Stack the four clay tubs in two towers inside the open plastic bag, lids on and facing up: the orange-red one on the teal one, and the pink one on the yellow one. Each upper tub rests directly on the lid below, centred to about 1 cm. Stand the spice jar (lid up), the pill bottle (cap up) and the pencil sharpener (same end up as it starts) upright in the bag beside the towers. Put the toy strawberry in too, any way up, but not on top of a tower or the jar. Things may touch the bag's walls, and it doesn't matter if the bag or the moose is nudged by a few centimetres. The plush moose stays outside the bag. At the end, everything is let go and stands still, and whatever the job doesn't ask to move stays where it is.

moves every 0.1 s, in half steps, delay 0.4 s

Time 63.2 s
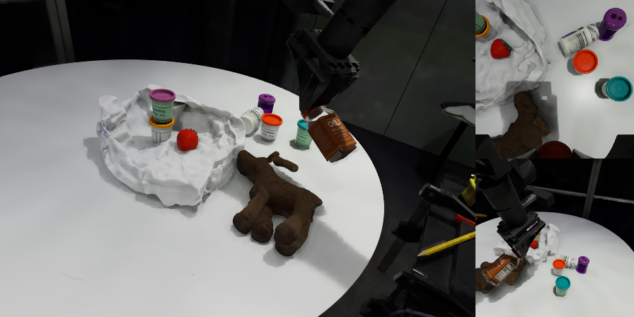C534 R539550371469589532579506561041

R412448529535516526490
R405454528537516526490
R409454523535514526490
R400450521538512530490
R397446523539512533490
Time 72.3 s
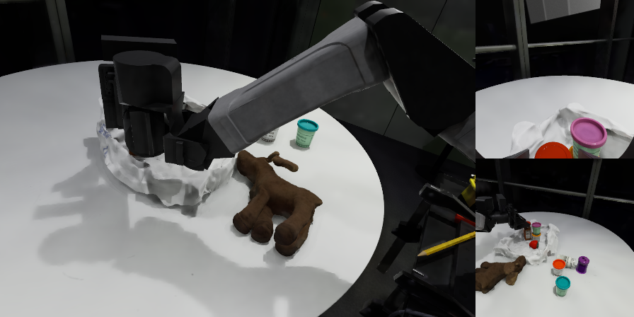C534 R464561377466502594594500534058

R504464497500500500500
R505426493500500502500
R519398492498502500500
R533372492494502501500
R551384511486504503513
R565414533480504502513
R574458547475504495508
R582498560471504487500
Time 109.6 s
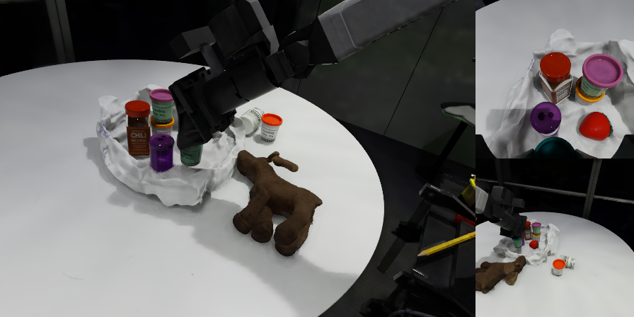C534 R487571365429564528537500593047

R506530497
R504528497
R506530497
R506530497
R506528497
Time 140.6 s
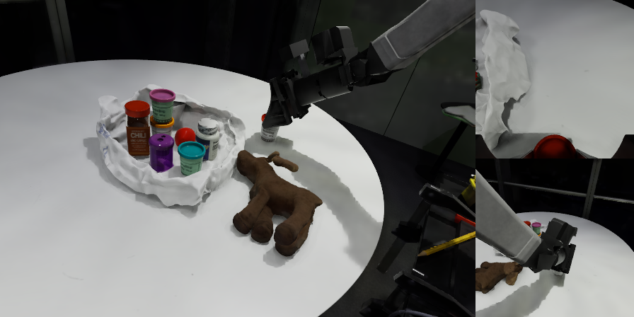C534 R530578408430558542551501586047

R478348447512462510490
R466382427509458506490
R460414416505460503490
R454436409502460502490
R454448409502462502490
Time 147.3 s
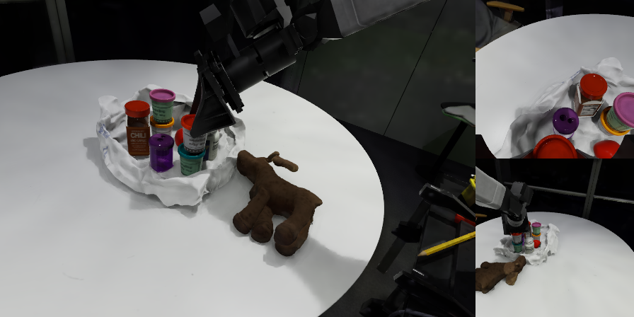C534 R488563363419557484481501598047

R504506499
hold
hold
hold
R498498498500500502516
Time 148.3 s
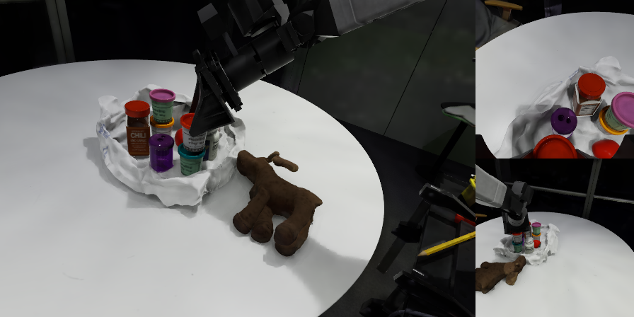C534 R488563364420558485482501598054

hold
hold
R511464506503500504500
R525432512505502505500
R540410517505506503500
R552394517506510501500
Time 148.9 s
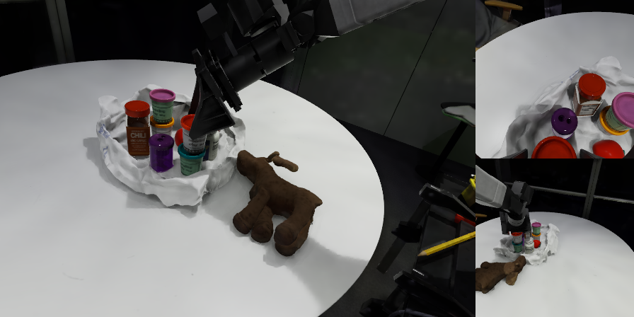C534 R488563364420558485482502598063

R560396505503524495511
R564410492500538488511
R569442477495544483507
R571474466492542479500
R567498465490536478500
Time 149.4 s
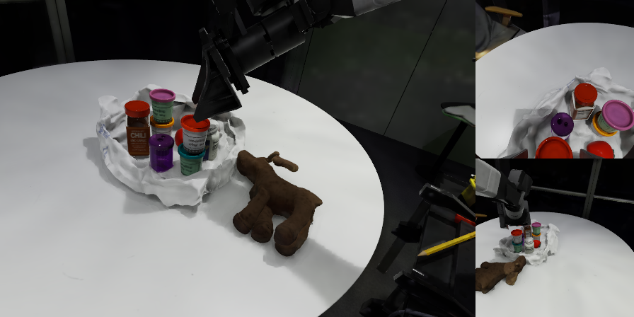C534 R490552364418556488484498599065

R557510479492528479500
R550516487492526481500
R546516487493522483500
R543514482493520485500
R541510480493516487500
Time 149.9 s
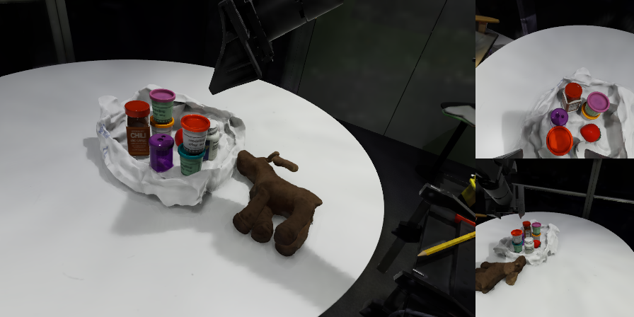C534 R497540361419558505505498600074

R539506480494516489500
R537506483494514489500
R537506483496514489500
R534504486496512491500
R533502490496508491500
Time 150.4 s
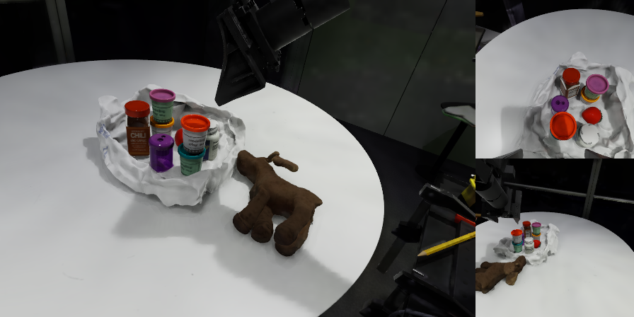C534 R501544358424564512516500599074

R529500494497506493500
R528498497499504492500
R528498495499504494500
R528496495499502494500
R524496496
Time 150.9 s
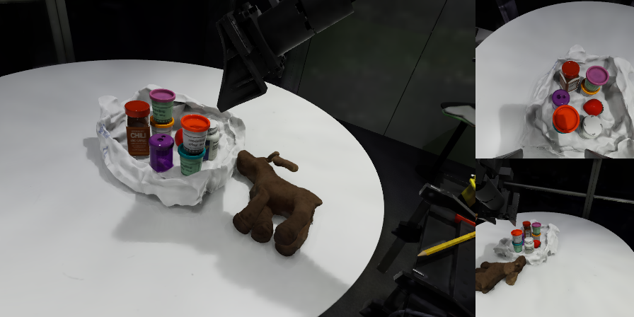C534 R502545356426566515521501598074

R514498497
R508504500
R504508501
R502506502
hold
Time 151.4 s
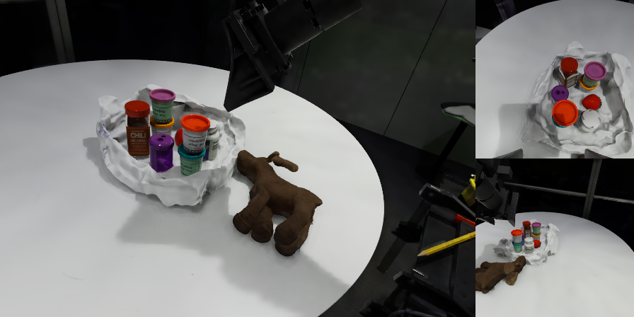C534 R505544356427567516522501597074

hold
hold
hold
hold
hold
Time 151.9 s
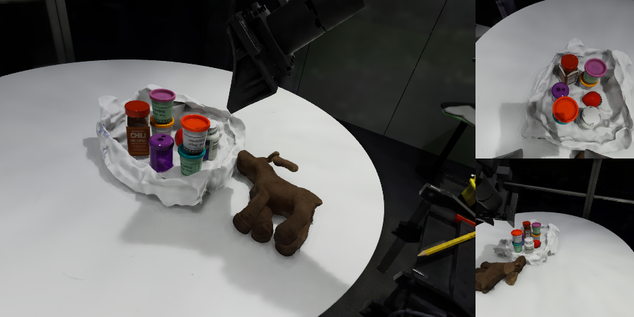C534 R506544355428568515523502597074

hold
hold
hold
hold
hold
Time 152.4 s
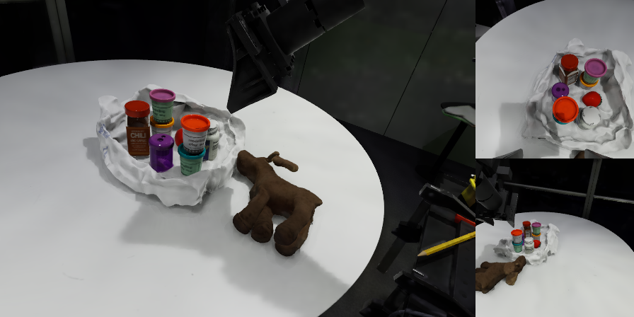C534 R506544355428568515523502597074

hold
hold
hold
hold
hold
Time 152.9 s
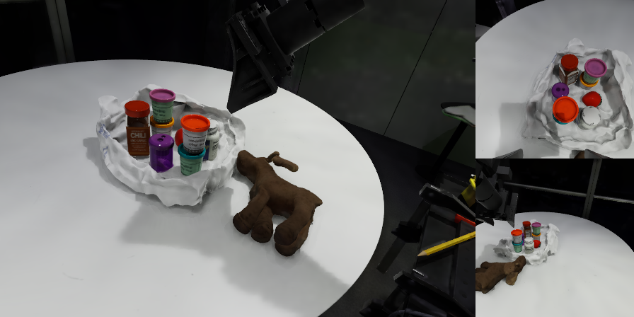C534 R506544355428568515523502597074

done
